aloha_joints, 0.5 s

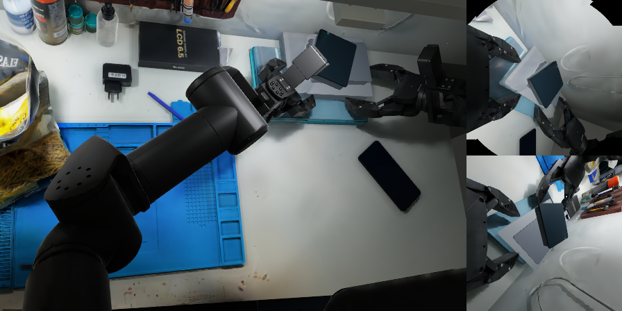R joints 86 -125 -33 -68 -84 -16 32, 554 -345 55, 43 55 -72, 79 -61 1, 93. L joints -47 3 -65 -68 41 36 4, 548 -201 53, 50 -63 -59, -78 -62 0, 85. Camera 147 206 863, 26 -29 -92, -5 -96 29
[-0.824, 0.047, -1.133, -1.195, 0.714, 0.622, 0.073, 0.79, 1.498, -2.183, -0.576, -1.184, -1.463, -0.287, 0.550, 0.86]

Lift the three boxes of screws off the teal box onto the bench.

[-0.849, 0.051, -1.152, -1.219, 0.740, 0.621, 0.074, 0.74, 1.473, -2.176, -0.576, -1.212, -1.458, -0.285, 0.556, 0.83]
